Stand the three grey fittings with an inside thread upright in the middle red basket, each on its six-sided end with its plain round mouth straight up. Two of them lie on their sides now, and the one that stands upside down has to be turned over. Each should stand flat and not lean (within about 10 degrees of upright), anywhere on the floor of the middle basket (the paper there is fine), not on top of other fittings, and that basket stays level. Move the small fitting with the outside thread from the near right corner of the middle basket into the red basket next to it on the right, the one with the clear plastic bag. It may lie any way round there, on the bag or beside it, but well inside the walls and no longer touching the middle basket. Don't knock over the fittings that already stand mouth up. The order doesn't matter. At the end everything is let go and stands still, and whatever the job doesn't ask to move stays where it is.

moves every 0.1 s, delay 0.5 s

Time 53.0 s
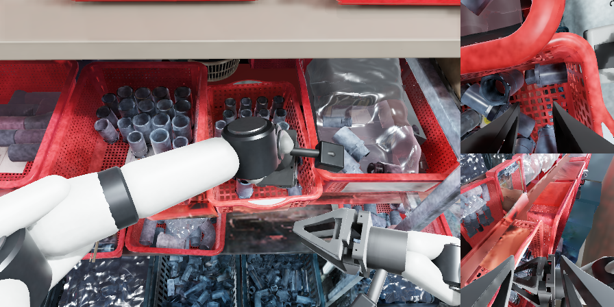C554 R528619297414537534460408498049e626559233 L528636332529595515483520404035e450570267

L494501502503519505500e498503499
L493501502503518505500e498505500
L494501502503518505500
L493504501503518505500
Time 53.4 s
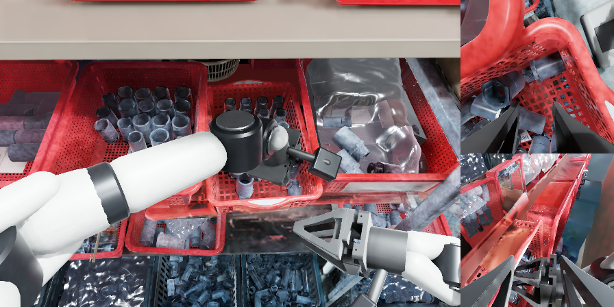C554 R528619297414537534460408498049e626559233 L527635333527595512458523412035e450568266

L495502502503518505500
L496502502503518505500
L498503501503518504500
L498503501503518504500
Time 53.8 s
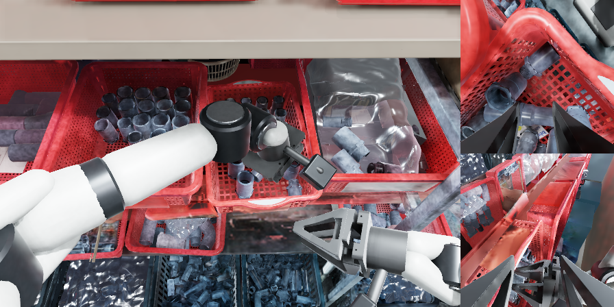C554 R528619297414537534460408498049e626559233 L526634334524596510435524428035e450568267

L497505501503518505500
L498505502503517505500e505511505
L500506502503517504500e507513506
L501509502502516504500
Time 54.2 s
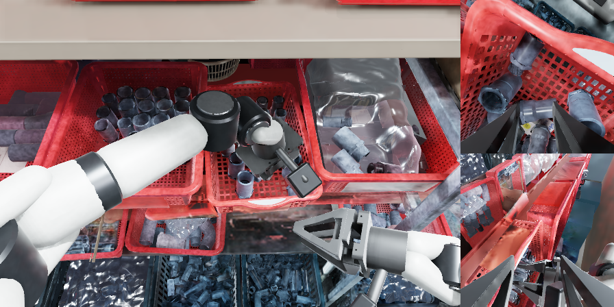C554 R528619297414537534460408498049e626559233 L524635335521597509418522447035e450569267

L500508501501509503500
L502502500501503501500
hold
hold
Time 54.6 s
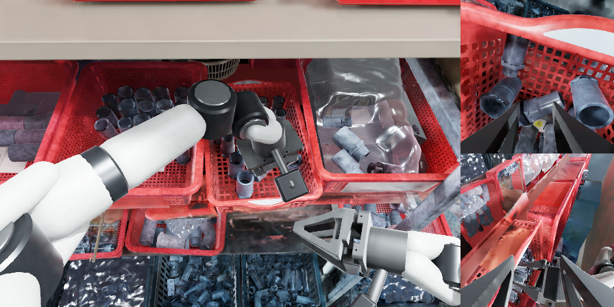C554 R528619297414537534460408498049e626559233 L523635336518598509407520470035e452571269

hold
hold
R499500497500499498500 L501498493499504498500
R499499495500497497500 L503495486498506495500
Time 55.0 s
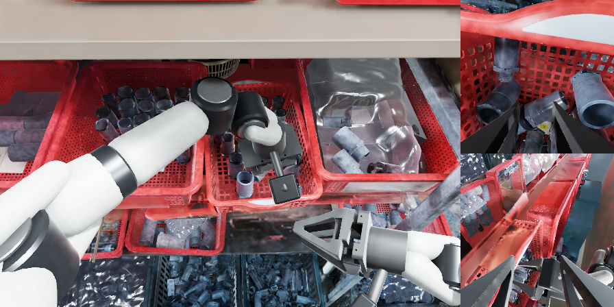C554 R528619297414537534460408498049e626559233 L523638337516598509404518480035e454573271

R499497492500495497500 L506496485497508492500
R500497491501494496500 L504499488496508491500
R500497491502495495500 L506503490496507490500
R500497492502495496500 L505505493496506491500
R499497492502495497500 L504505495497505493500
R499498494502496497500 L505505497498504495500
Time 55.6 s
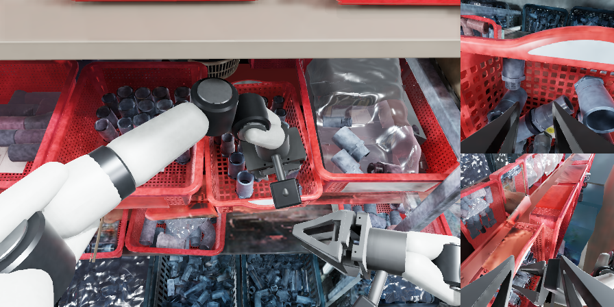C554 R528619296414539532458409498049e626559233 L525636333521598507403521487035e454573270

R499498494501497497500 L509503496498505495500
R499497494501497497500 L509503497498505494500
R499497494501497498500 L508504498498504494500
R499497496502497498500 L505504498498503496500
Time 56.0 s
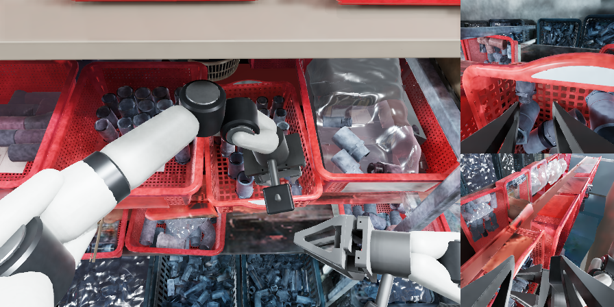C554 R528619293414543526454412495049e626557231 L528636329533594500406533496035e453576270

R499498497 L503502498
R500498499
hold
hold
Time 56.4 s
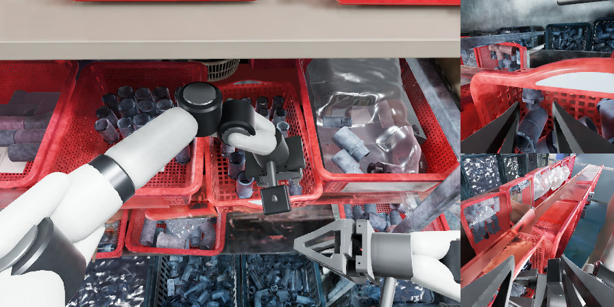C554 R528619291414546523451413493049e625556231 L530637328540592496408540501035e454579271

hold
hold
hold
hold
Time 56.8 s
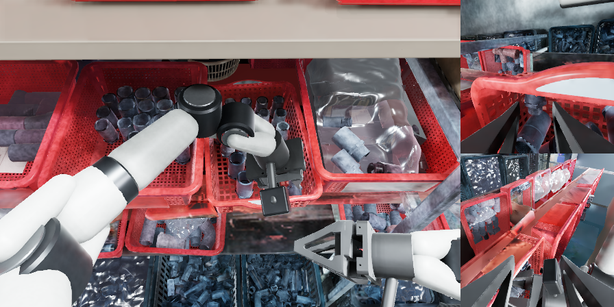C554 R528618290415547522450414491049e625555231 L531638328541591494409542502035e455580271

hold
L501503500
L503506500
L503508500
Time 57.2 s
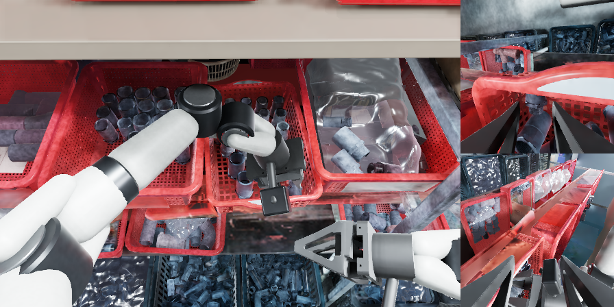C554 R528618290415547522450414490049e625555230 L532638328542591494409542502035e455580271

L503508500500499500500
L503507500
L503505500
L504505500
L504506500
L504507499
L504508500
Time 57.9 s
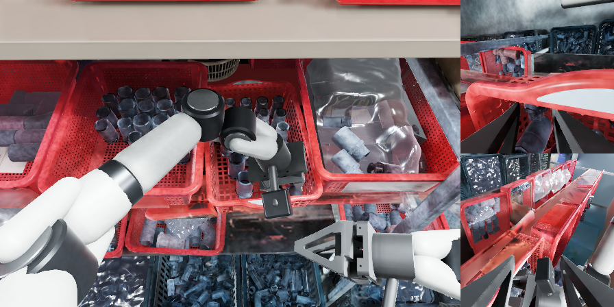C554 R528618290415547522450414490049e625555230 L533640328542590493409542502035e456582272

L504508500
L504508500
L503508500
L502508500
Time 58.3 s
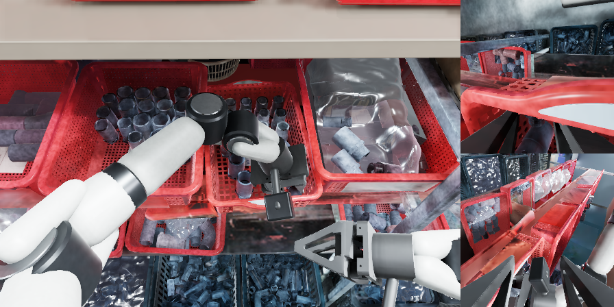C554 R528618290415547522450414490049e625555230 L534642328542590493410543502035e456583272

L502506500
L501503501
L500502501500499500465
L500502501500499500465
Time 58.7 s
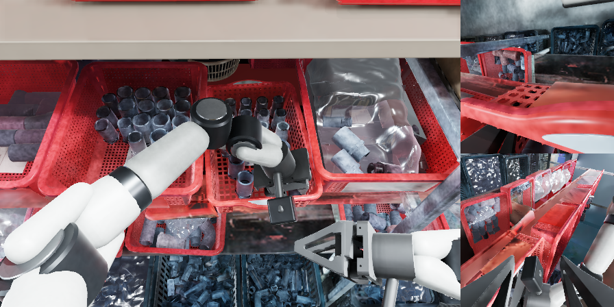C554 R528618290415547522450414490049e625555230 L535645327542590493410543503035e457585272

L500501501500499501475
L500501501500499501475
L500501500500499501475
hold
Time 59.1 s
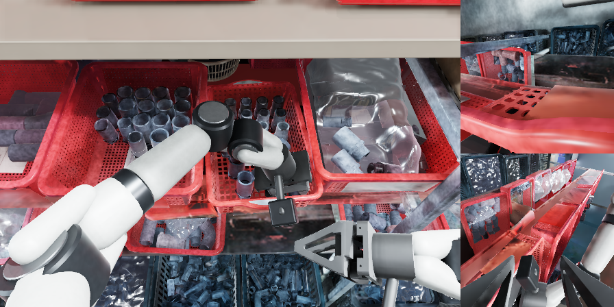C554 R528618290415547522450414490049e625555230 L536646327542590493410543503030e458586272

hold
L498501499
L498501499
hold
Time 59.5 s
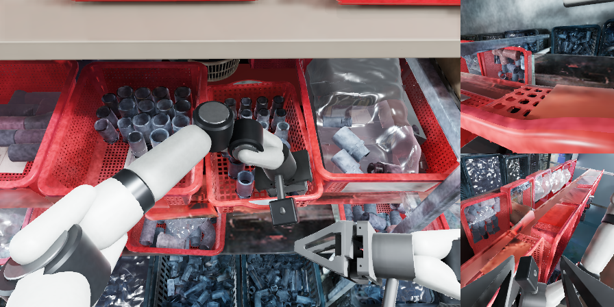C554 R528618290415547522450414490049e625555230 L536646328543590494410543502026e458586272

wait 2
L498495499
L497489499
L494479499
L494471500
L492464500
L490462500
L490462502505495497490e478486488
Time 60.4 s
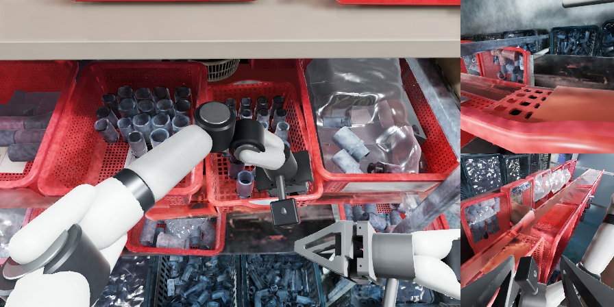C554 R528618290415547522450414490049e625555230 L536646327542591493409542501026e457585272

L492464504510491495490e471490483
L497469506512488494490
L500472510512486494490
L512471513513486495490
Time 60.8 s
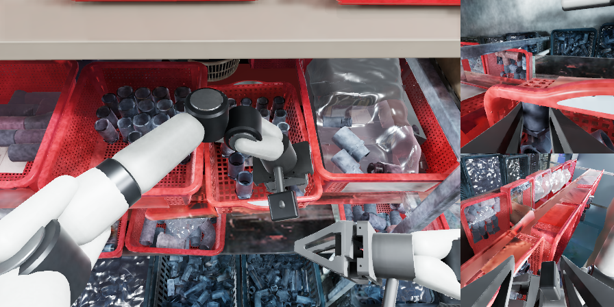C554 R528618290415547522450414490049e625555230 L534636325542590493409542501026e453580270

L521472515513487497490
L529477516511490499490
L535482514509494500490e520508515
L537485512507495502490e525511518
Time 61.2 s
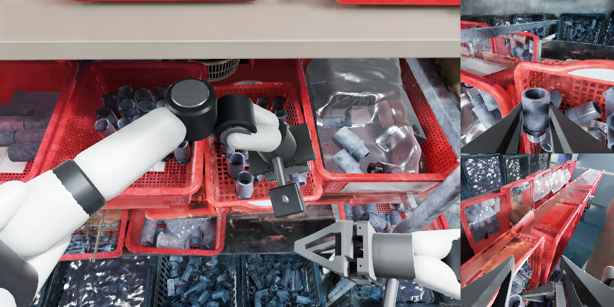C554 R528618290415547522450414490049e625555230 L533623326546588510412547495026e445574265

L539489512506495502490
L539492513505496502490
L537496515504496503490
L525494510503498501490
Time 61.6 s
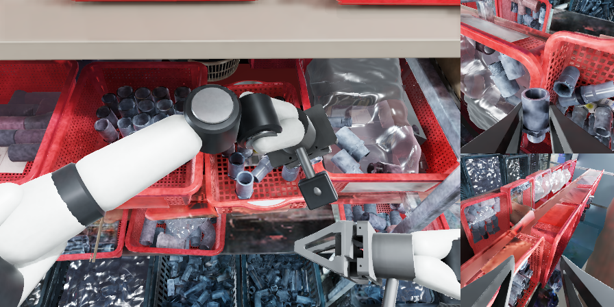C554 R528618290415547522450414490049e625555230 L539615333543584532414549487026e445573265

L526497508503499502490
L528502513504497503490
L537503515503497503490
L528498507e528506507
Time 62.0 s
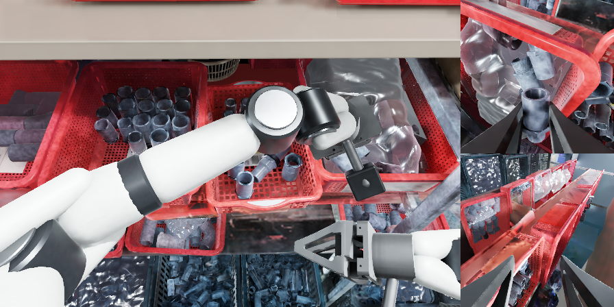C554 R528618290415547522450414490049e625555230 L553613338536584540412545484026e456576272

L523501507502499501490e525507505
L521506509502498501490
L522511509501498502490
L521507505
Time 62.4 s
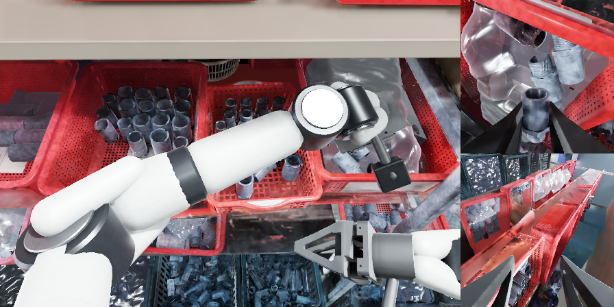C554 R528618290415547522450414490049e625555230 L563615343530584544411542482026e467577276

L515503504
L510505503
L507507502
L507507501
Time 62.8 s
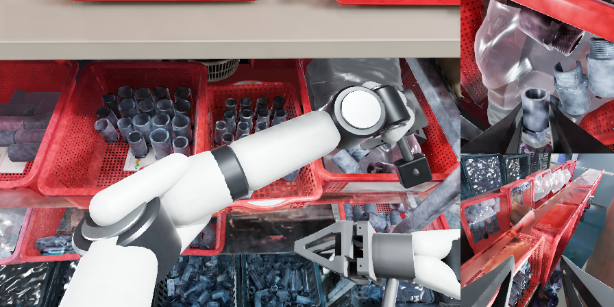C554 R528618290415547522450414490049e625555230 L571618347526584547410539481026e478578279

L507505501
L506504501
L506504501
L506505502
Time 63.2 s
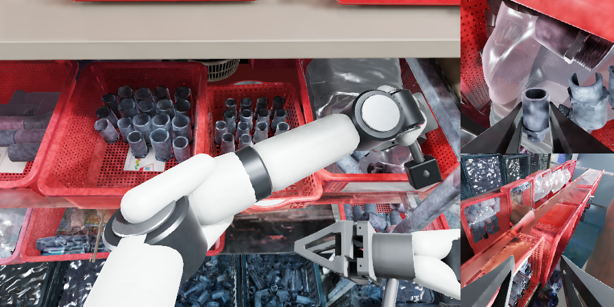C554 R528618290415547522450414490049e625555230 L576621348524585547409537480026e484579279

L505502502
L504499501
L503497502
L503497502
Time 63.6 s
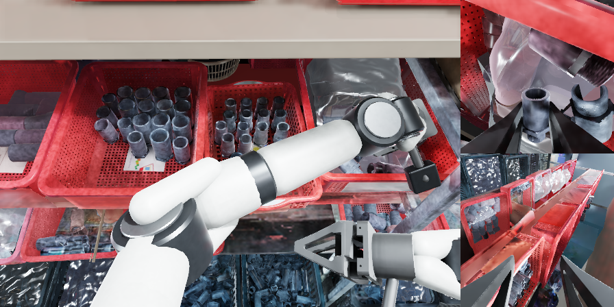C554 R528618290415547522450414490049e625555230 L577624348524585547409537480026e485580279

L503497502
L503497502
L501497502
L500498501
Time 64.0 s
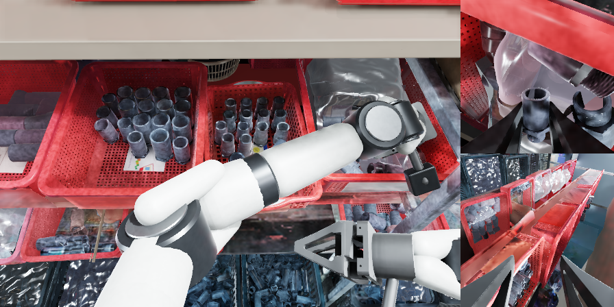C554 R528618290415547522450414490049e625555230 L578625348524585547409537480026e486581279

hold
hold
hold
hold
hold
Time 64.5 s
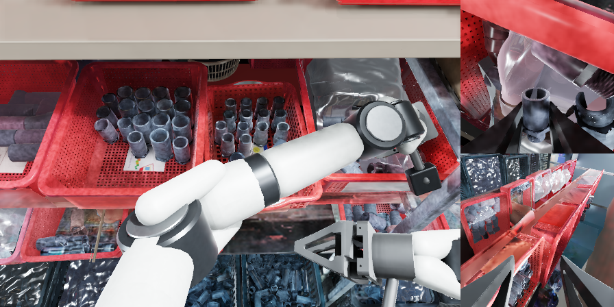C554 R528618290415547522450414490049e625555230 L579625348525584547410538481026e486581279

L500503501
L500506501
L499509501500500501490
L500509500
L501510498
L501510498
L501510499
L501510499500499501490
L501509498
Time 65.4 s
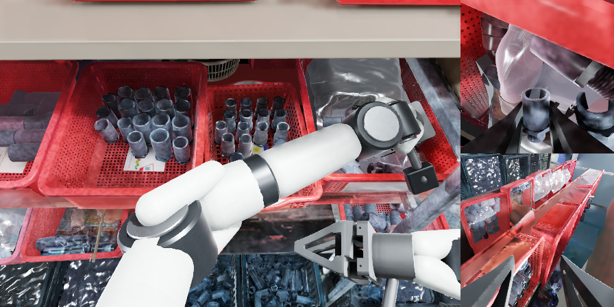C554 R528618290415547522450414490049e625555230 L578626349526584548410539480026e486582279

L501510498
L500507499
L499506499
L499506498499500501514
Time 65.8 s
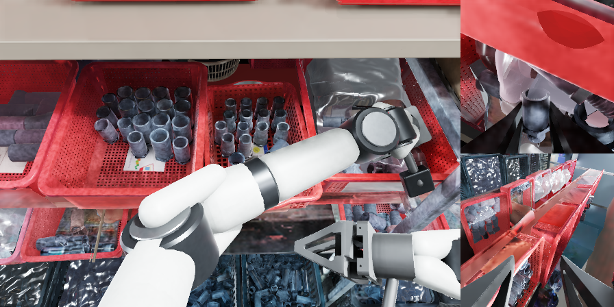C554 R528618290415547522450414490049e625555230 L578629349525584548410538480026e487583279

L499506498499500501513
L499506498499500501512
L499504498
L500502499
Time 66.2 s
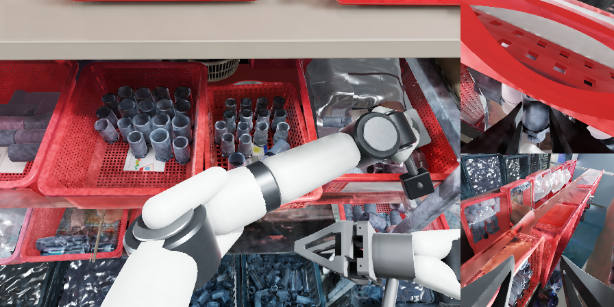C554 R528618290415547522450414490049e625555230 L579630349525584548410539480026e487584279

L500502499
hold
hold
hold
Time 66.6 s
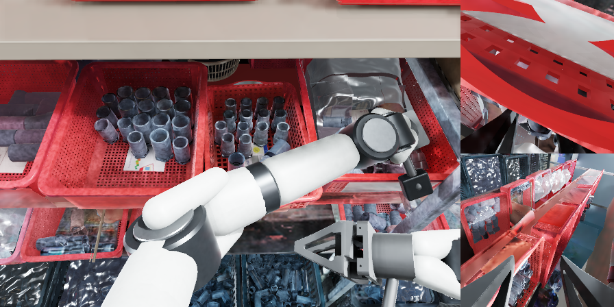C554 R528618290415547522450414490049e625555230 L579631349525584548410538480037e487584279

hold
hold
L498495497
L496489494
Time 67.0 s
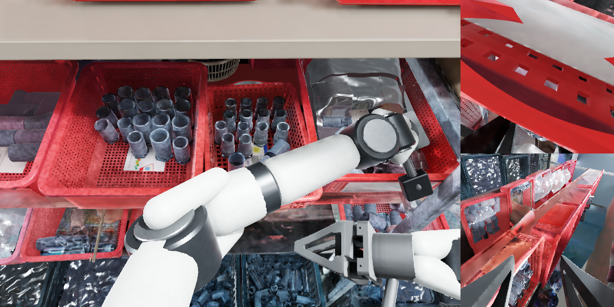C554 R528618290415547522450414490049e625555230 L579632349525584548410538480037e487584279

L495482490
L492478491
L494477495499497500500
L498476498498495498500
L497476500496492496500
L495478498495491494500
L488483500494488494500
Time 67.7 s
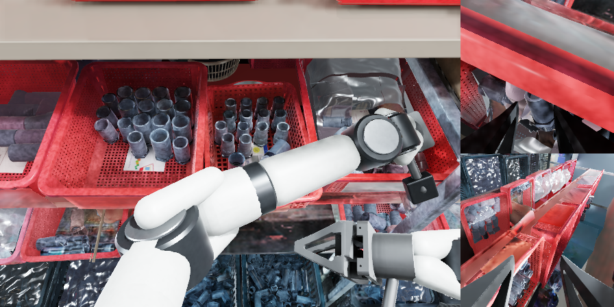C554 R528618290415547522450414490049e625555230 L578628345525584547410538480037e485583279

L484486500493487494500
L481489499493486493500
L479491498493485492500
L476493499492485492500
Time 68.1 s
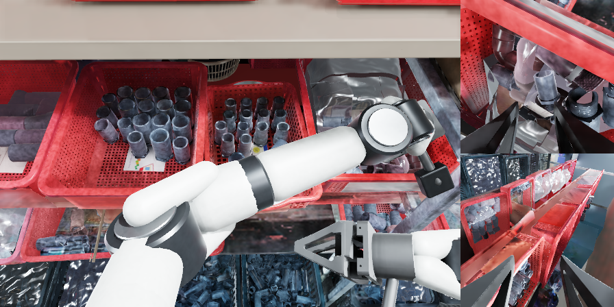C554 R528618290415547522450414490049e625555230 L577620344525586545413540471037e483581279

L475494499492485492500
L474495500492484492500
L474497499491485492500
L472497499491485491506
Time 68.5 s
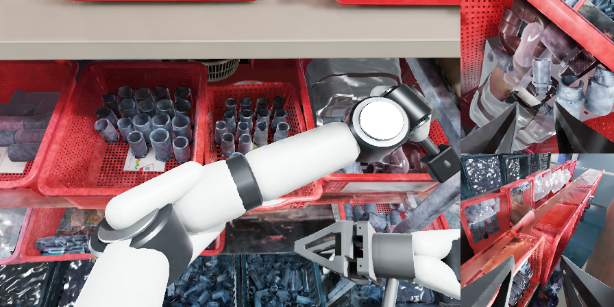C554 R528618290415547522450414490049e625555230 L572615343525587542424545452037e479582279

L471498499492484491506
L472500499492484492506e480500495
L473500499492485492500e481498495
L472498501493485491505
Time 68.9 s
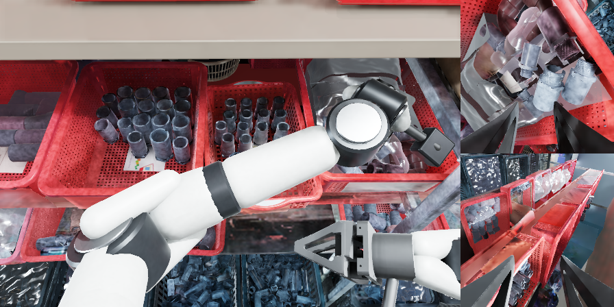C554 R528618290415547522450414490049e625555230 L563613342527588538443547433037e472585277

L474496502494485490500
L475504501492485491505
L475507500492484491500
L478506500493484491500
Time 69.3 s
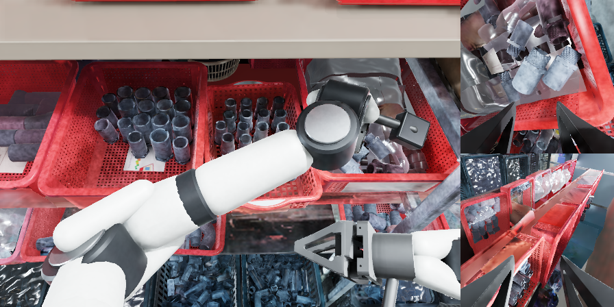C554 R528618290415547522450414490049e625555230 L552614341530590532465542416044e466588275

L480508500493485491500
L483511501492485490500
L484512501492485490500
L488515500493485490500e498518493
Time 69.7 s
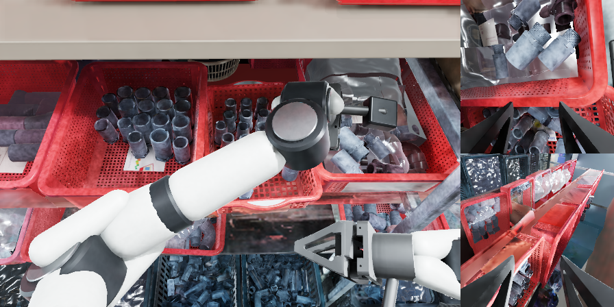C554 R528618290415547522450414490049e625555230 L542614341535589530489536407049e460591273

L492515499493485491500
L494509499496491495500
L496506500497492495500
L499504500497491494500
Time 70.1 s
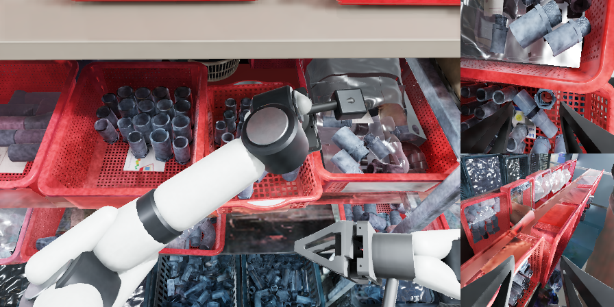C554 R528618290415547522450414490049e625555230 L535618341540587529514525404050e458598270

L499506499497491494500
L500505499498494496500
L500502500499494497500
L499501501499493497500
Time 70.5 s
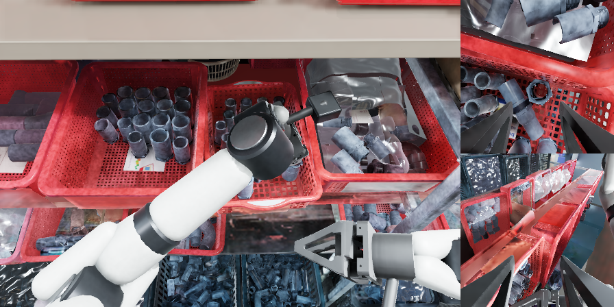C554 R528618290415547522450414490049e625555230 L531625341544585528533514407050e458605268

L499502499498493496500
L499503499498493496500
L499501500499494497500
L500498501500496498500
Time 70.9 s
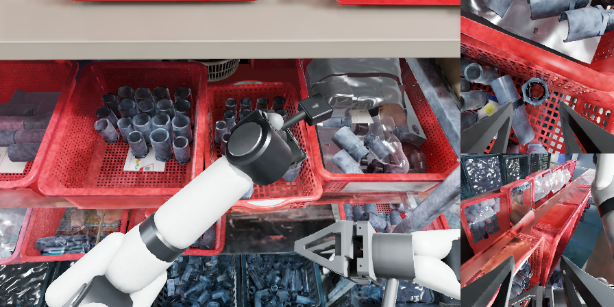C554 R528618290415547522450414490049e625555230 L530629340546584528543507410050e460610267

L500495502
L499494502
L499495502
L499496502
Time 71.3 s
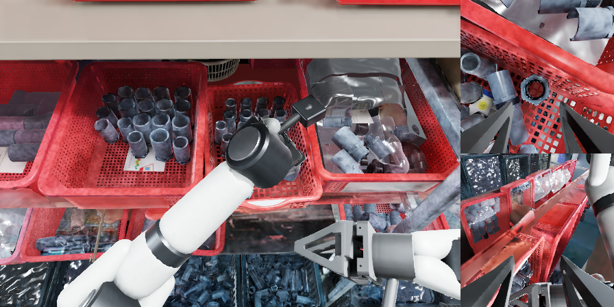C554 R528618290415547522450414490049e625555230 L530631339547583529551501414050e462613266

L499497501
L500497501
hold
hold
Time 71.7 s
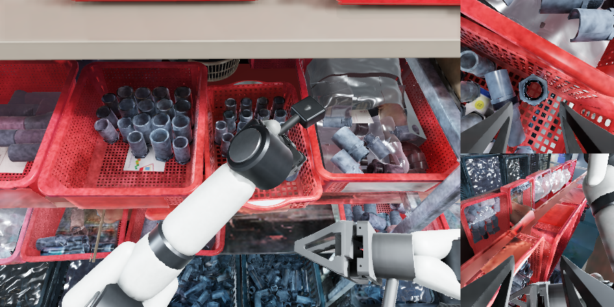C554 R528618290415547522450414490049e625555230 L530631339547583530553500415050e463614265

hold
L501503501500502500500
L502505502499504500500
L503507502499505500500
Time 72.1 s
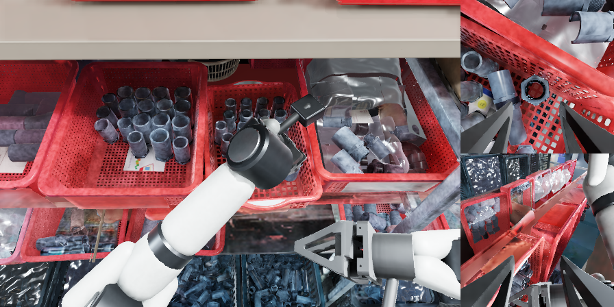C554 R528618290415547522450414490049e625555230 L530631339547582531553501415050e463614265

L502508502499505500500
L504508501499506500500
L503509501498506500500
L502507500498504500500
L503505500
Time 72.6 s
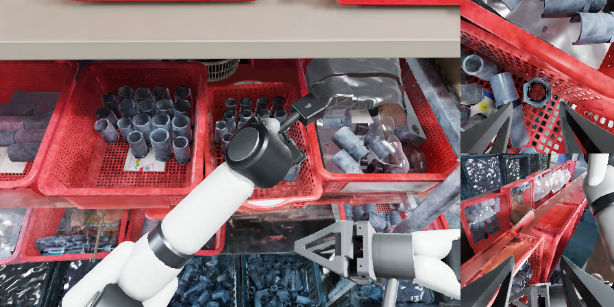C554 R528618290415547522450414490049e625555230 L530631340548582531552502414050e463614265

L504506500
L505507500
L506507500
L506509500
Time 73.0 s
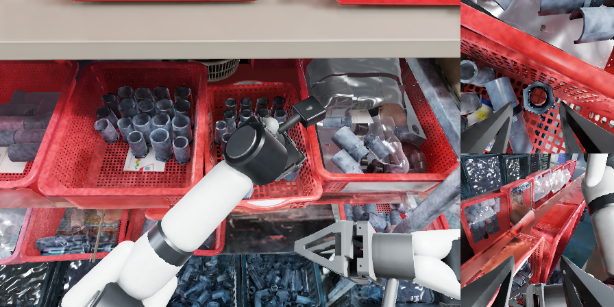C554 R528618290415547522450414490049e625555230 L531634341549583527546501411050e463614265

L506510500
L506510500
L506509501
L504507500
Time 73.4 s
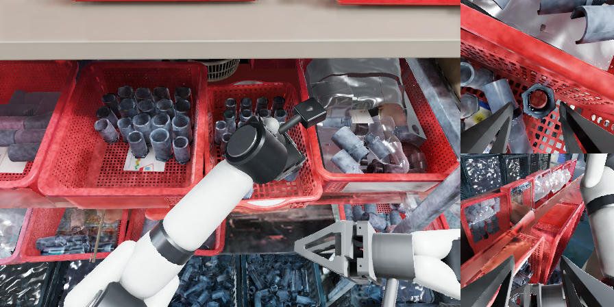C554 R528618290415547522450414490049e625555230 L532635342550583526546501411050e463615266

L503504499
L502503498500501500460
L502502499500501500460
L502502499500501500465
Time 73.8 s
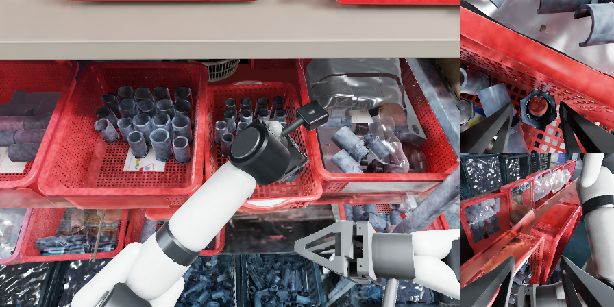C554 R528618290415547522450414490049e625555230 L534638343550583526546500411050e465616265

L501502498500501500466
L501502498500501500466
L501502499500500500466
L500502499
